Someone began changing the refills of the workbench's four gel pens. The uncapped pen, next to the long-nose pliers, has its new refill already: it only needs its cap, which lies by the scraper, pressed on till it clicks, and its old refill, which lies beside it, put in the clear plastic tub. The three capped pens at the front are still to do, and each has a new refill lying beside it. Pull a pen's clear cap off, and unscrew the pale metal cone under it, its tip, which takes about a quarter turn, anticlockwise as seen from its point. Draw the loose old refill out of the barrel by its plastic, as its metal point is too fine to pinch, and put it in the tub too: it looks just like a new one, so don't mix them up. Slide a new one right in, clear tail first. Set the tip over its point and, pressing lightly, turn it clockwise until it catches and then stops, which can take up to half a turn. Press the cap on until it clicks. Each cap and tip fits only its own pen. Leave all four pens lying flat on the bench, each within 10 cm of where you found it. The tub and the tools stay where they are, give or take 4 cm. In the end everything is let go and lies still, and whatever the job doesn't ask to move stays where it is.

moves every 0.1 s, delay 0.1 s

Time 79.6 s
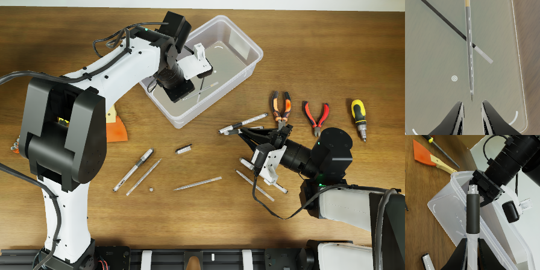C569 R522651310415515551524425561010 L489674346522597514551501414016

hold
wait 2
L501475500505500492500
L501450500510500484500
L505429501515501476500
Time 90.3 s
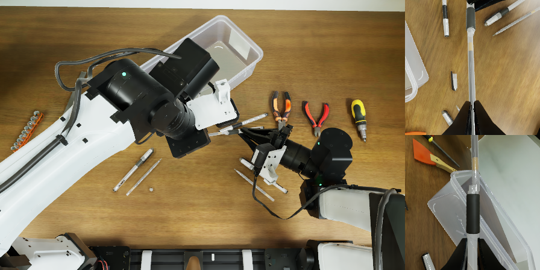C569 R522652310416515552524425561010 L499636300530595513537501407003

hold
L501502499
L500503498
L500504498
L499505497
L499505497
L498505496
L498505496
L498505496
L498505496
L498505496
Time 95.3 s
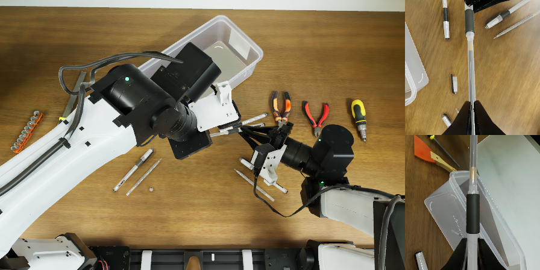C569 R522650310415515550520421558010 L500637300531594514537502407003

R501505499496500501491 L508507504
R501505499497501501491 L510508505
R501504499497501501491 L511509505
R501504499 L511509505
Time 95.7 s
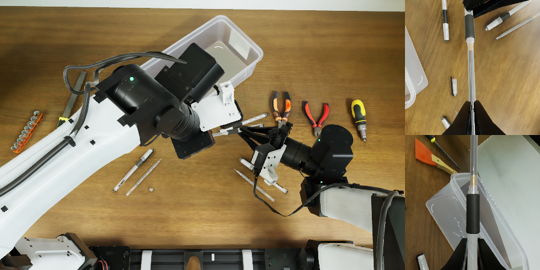C569 R522651310414515550521422559010 L501637301531594514537502407003

R501504499 L510508505
R501504499 L510508504
R501503499 L510508505
R501502499 L510508504
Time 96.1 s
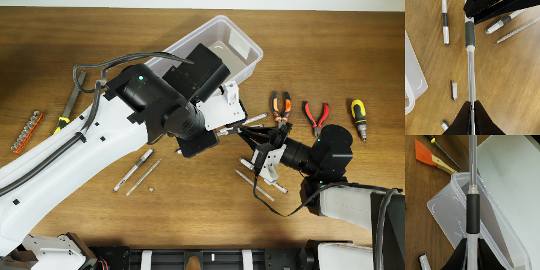C569 R522651310414515550521423560010 L503639302531594514537502407003

R501502499 L510508505
R500502499 L511508505
R500502498 L510508505
R500502499 L510508505
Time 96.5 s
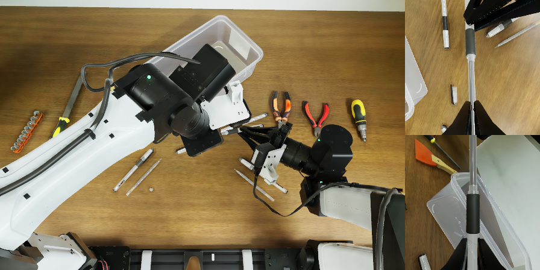C569 R522651310414515550521423560010 L505640303530594514537502407003

R501502499 L511508505
L510507505
L511507505
L511507506
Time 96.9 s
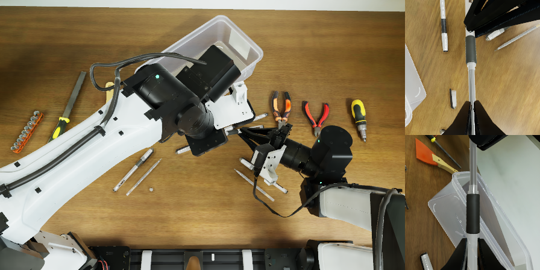C569 R522651310415515550522423560010 L507641303530594513537501407003

L511507506
L511507506
L511508506
L510507506
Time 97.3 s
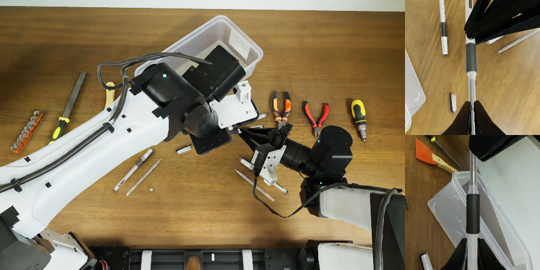C569 R522651310415515550522423560010 L509643304530594513537501407003

L510507506
L511508506
L511508506
L508506505
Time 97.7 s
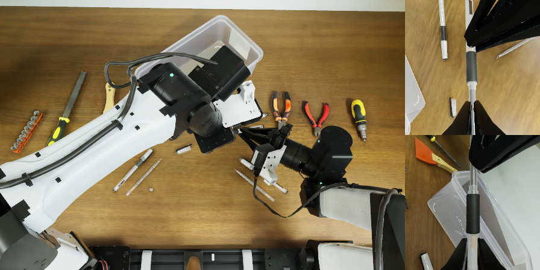C569 R522652310415515550522423560010 L511644305530594513537501407003

L506505504
L505504503
L505504503
L505504503
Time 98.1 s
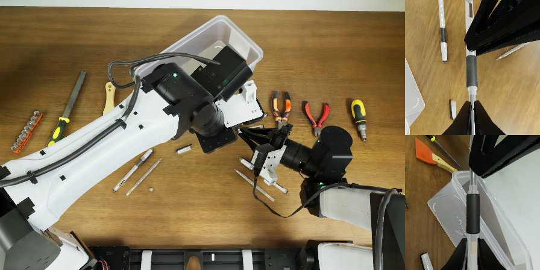C569 R522652310415515550522423560010 L512644305530594513537501407003

L504503503
L502502502
hold
hold
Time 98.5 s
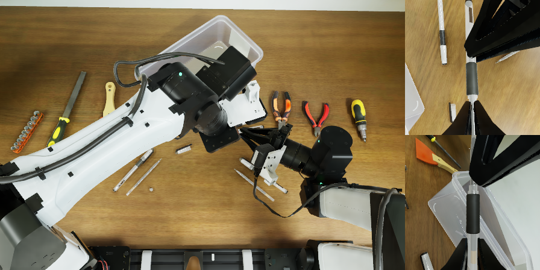C569 R522652310415515550522423560010 L513645306530594513537501407003

hold
L499501501499500500514
L499501500499500500512
L499501500499500500508
L498502500
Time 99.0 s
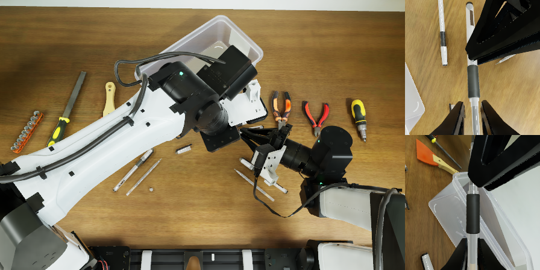C569 R522652309414515550521423560010 L513645306530594513537501407015

L498502500
L498501499
L499501499
hold
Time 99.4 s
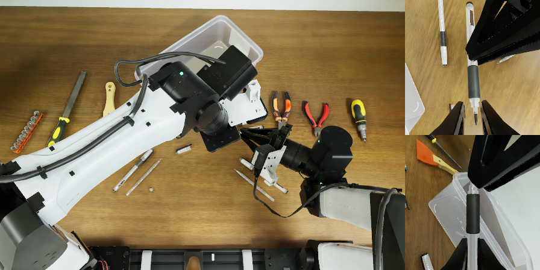C569 R522652309414515550521423560010 L513645306530594513537501407015

L492491495
L485481492
L480474490
L478467491503501497500
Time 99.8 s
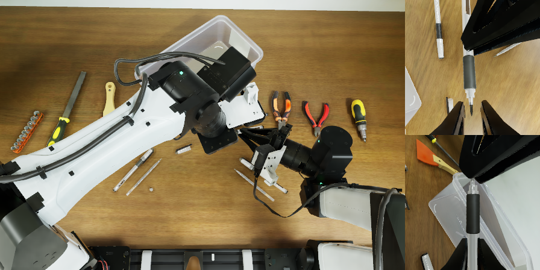C569 R522652309414515550521423560010 L511645304527596510537499407015

L468485485501491499508
L457509477497481503508
L446537469492471508500
L442550470490465510500
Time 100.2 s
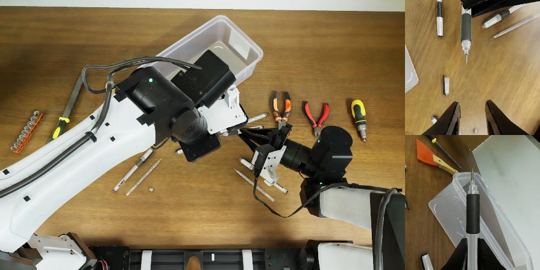C569 R522652309414515550521423560010 L501643298525596510545498411022

L440553471491461511500
L440552472492460511500
L443551473492460511500
L444551473492460511500
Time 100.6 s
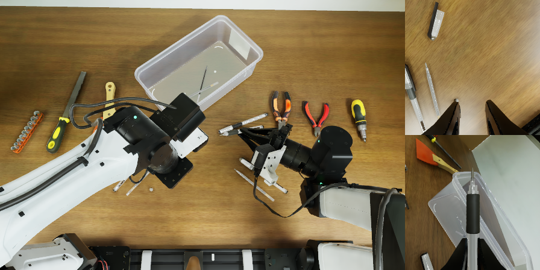C569 R522652310415515550522423560010 L483662288509599504574496433022

L459547481495471508500
L473542488499482505500
L485525494501492503500
L487515493499496504500
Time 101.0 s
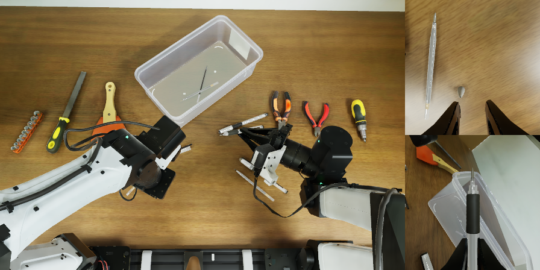C569 R522652310415515550522423560010 L473676284503600501589498455022

L489507495499497503500
L490506496499498503500
L490506496499498503500
L491506495499498503500
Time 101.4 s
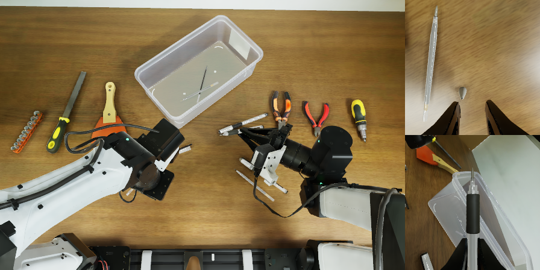C569 R522652310415515550522423560010 L472677284502600501590499457022

L493505496
L495503498
L497501500
hold
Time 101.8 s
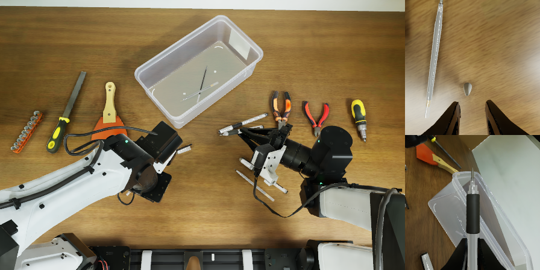C569 R522652310415515550522423560010 L470679282499600500591501458022

hold
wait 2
L500504501
L498508502
L497512502
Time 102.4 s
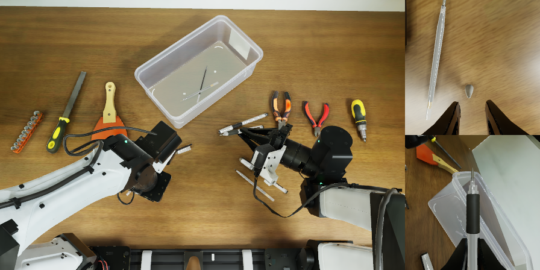C569 R522652310415515550522423560010 L470679283500600501591501459022

L497514500
L498514499
L499513498
L499508498
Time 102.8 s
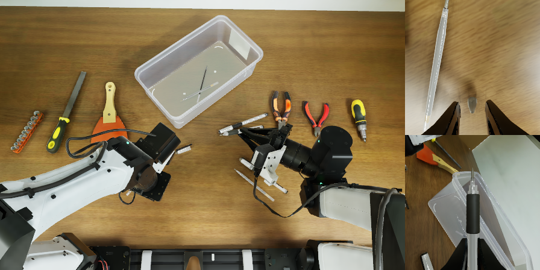C569 R522652310415515550522423560010 L469684284500600501592501460022

L499504499
hold
hold
L500500500500503500478
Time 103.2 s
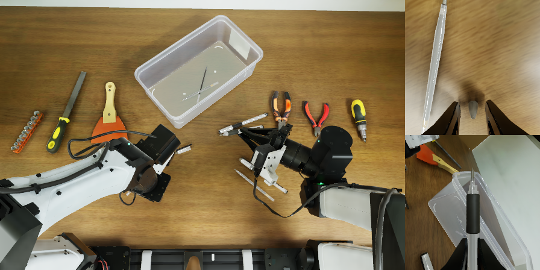C569 R522652310415515550522423560010 L469685283499600501592501460022

L500500500500502500478
L500500500500502500494
L500500500500501500494
L500500500500501500494
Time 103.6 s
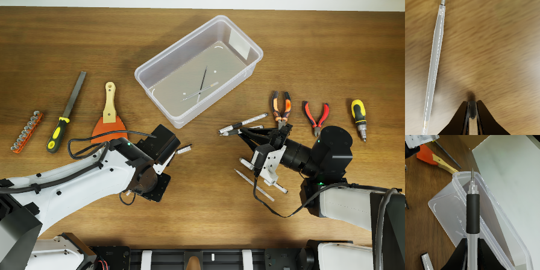C569 R522652310415515550522423560010 L469685283499600501591501459007

hold
hold
L500489500
L501477499
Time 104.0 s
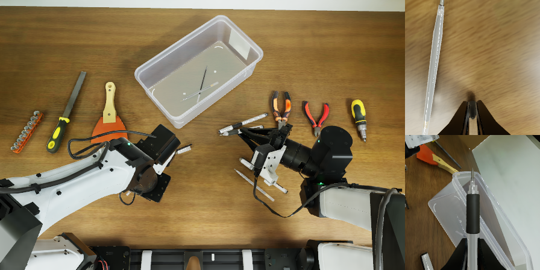C569 R522652310415515550522423560010 L469685283499600500591501458007

L511463507505501493494
L525450520513503483494
L539443526518505472494
L545441524520507466494
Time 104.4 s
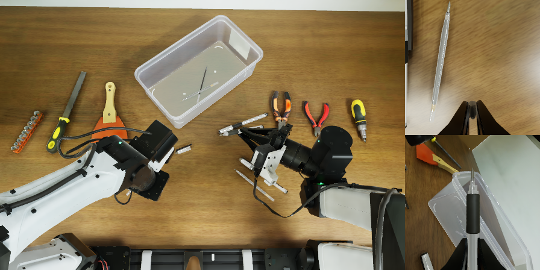C569 R522652310415515550522423560010 L471676285505600506590498457007

L551439524520510461494
L552439521520511460494
L550442515518513461494
L549445509517514462494
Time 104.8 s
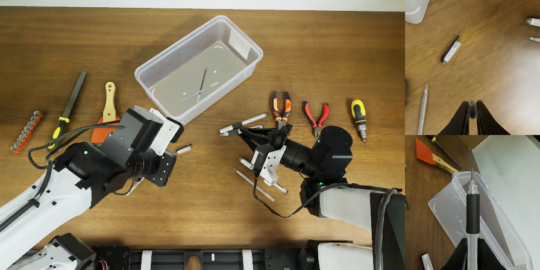C569 R522652310415515550522423560010 L486658296545584530582475448007

L546453505515514464494
L543459503513513467494
L534477499504510478494
L527494496497507489494
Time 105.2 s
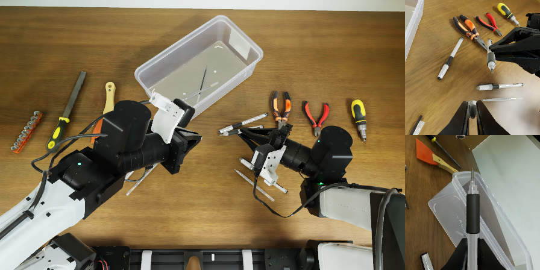C569 R522652310415515550522423560010 L500642303575552540562463431007

L525507496494505495494
L526506499496504496494
L519501497497503497494
L512497497498502498494
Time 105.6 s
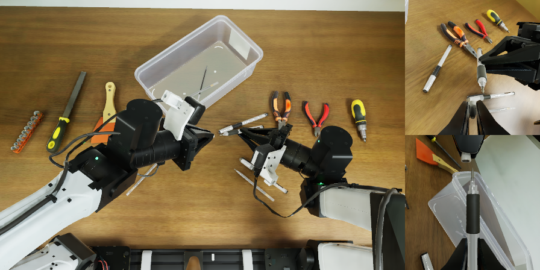C569 R522652310415515550522423560010 L506645304579550536558458431007

L508490498499501497494
L508489498500501497494
L508489498500501497494
L508490498500501497494
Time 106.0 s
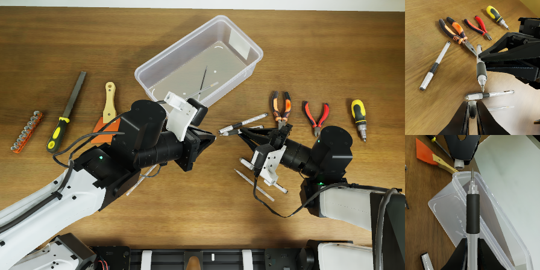C569 R522652310415515550522423560010 L507646304579550535558457431007

L507490499500501497494
L505490501
L504492501
L502495500
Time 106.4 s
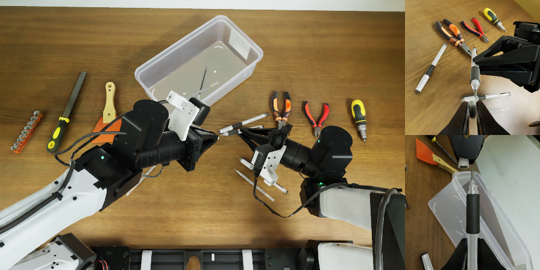C569 R522652310415515550522423560010 L508644304580549535558456431007

L501498499
L501498499
hold
hold
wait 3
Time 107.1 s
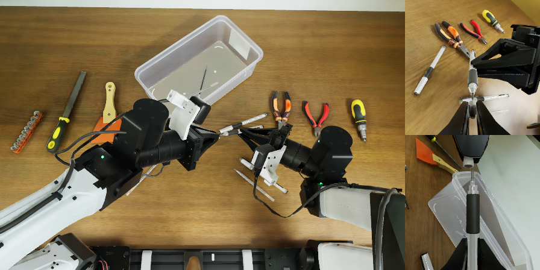C569 R522652310415515550522423560010 L509644304580549535557455431007

R499501500
R499502499
R500502499
R500502499
R500502499 L501501501
R500502499 L503502501
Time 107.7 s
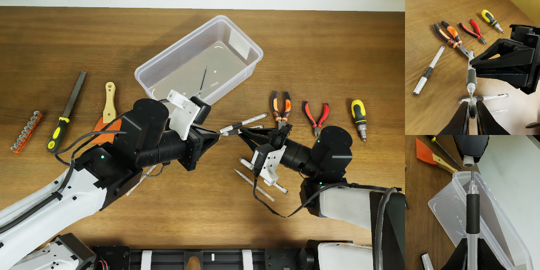C569 R522652310415515550522423560010 L509644303580548535557455431007

R500502499 L504503502
L504506503
R500502499 L503507503
R500502498 L501507503
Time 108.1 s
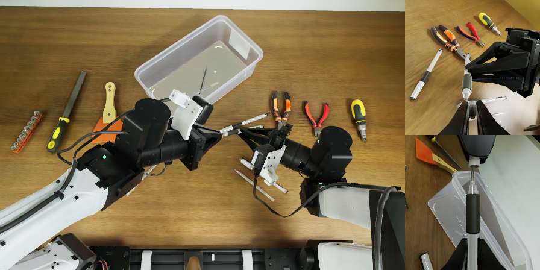C569 R522652310415515550522423560010 L511643304581547534555455430007

R500501499 L500506503
L499506503
L499506502
L499506502
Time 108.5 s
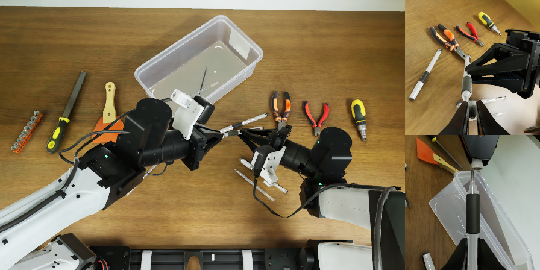C569 R522652309415515550522423560010 L511643304581547534555455430007

L499505502
L499504502
L499502502
L499501501
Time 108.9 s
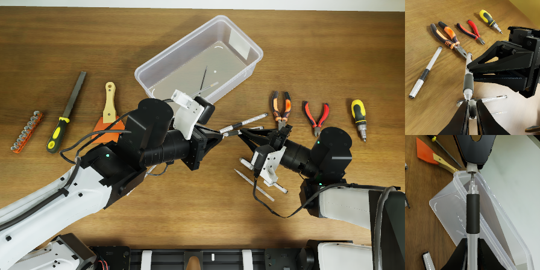C569 R522652309415515550522423560010 L511644304581548534556455430007

hold
hold
hold
hold
